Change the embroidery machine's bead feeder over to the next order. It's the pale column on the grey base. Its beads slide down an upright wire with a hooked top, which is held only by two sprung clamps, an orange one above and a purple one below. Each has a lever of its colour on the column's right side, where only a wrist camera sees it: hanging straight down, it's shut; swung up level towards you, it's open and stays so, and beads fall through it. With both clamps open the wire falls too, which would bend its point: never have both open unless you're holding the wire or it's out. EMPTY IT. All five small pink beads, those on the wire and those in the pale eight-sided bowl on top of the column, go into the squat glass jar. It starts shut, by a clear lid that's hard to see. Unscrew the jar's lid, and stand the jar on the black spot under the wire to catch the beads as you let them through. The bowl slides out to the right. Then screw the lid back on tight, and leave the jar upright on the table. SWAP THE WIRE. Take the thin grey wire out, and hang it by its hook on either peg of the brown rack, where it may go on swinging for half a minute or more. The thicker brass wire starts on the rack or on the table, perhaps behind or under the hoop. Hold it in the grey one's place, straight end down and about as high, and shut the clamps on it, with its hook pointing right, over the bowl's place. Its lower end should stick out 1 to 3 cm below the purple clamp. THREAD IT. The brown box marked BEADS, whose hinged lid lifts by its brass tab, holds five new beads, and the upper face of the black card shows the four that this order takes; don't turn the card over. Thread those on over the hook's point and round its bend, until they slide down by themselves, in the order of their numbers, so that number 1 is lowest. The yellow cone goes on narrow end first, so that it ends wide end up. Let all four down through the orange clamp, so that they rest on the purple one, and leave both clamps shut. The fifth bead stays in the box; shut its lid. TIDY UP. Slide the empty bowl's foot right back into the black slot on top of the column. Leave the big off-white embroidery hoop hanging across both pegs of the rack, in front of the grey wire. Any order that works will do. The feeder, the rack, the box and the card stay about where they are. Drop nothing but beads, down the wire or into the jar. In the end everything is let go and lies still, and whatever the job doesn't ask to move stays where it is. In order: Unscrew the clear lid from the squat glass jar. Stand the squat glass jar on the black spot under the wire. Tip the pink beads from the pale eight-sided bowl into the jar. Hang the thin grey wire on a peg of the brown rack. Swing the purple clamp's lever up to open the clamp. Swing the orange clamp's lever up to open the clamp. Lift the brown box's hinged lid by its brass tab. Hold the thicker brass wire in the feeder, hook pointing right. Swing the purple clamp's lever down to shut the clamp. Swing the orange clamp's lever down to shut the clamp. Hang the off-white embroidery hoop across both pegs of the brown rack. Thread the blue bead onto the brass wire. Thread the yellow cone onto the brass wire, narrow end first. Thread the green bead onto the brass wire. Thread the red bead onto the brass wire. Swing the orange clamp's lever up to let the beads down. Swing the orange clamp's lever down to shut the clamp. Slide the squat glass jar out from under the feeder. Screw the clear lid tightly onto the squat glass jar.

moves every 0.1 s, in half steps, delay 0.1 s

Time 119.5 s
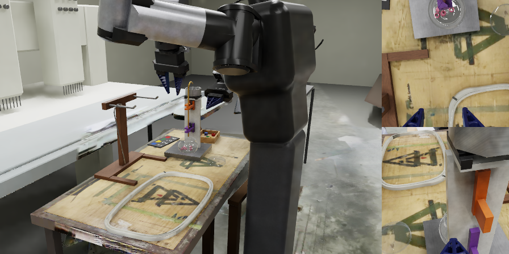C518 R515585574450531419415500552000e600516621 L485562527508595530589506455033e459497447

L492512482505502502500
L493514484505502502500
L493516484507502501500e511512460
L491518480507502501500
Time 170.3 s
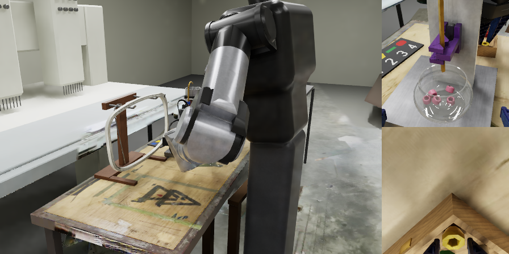C518 R521624594492598516411501454024e564517621 L497604538504521598600500496095e509557412

R503504497e507510501
R503504497
R503502497
R503502497
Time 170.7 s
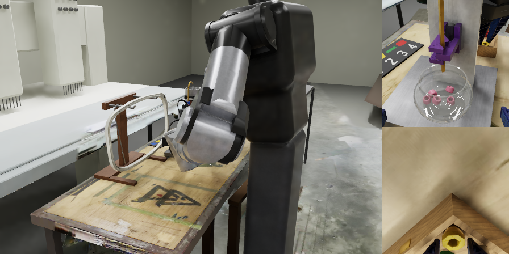C518 R521624594492598516411501454024e565519621 L497604538504521598600500496095e509557412

R503502497
R503502497
R503502497
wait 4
R501502497500498500495
R501502497500498500495
R502500499500500500495
R500500500500500500495
R499500503500500500495
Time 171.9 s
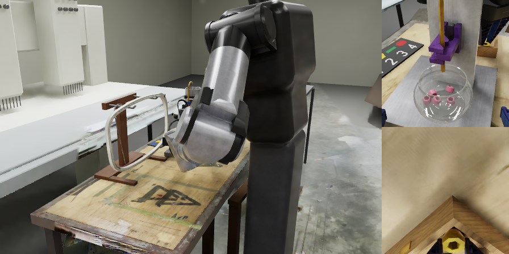C518 R522625593493598516412501453018e565519621 L497604538504521598600500496095e509557412

R499498503500500500495
R499498503500500500495
R497498503501500502495
R497498503501500502508
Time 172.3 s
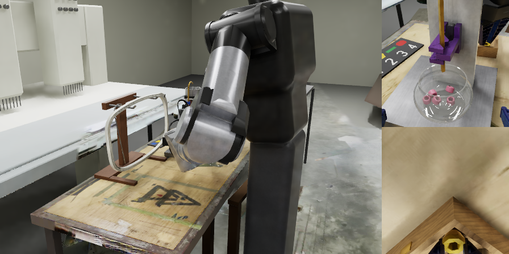C518 R522625593493598516412501453016e565519621 L497604538504521598600500496095e509557412

R497500503
R497500503
R497498503
R497498503
R497498503
R497498503
R497498503
R497500503
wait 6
R500490500
R500480500
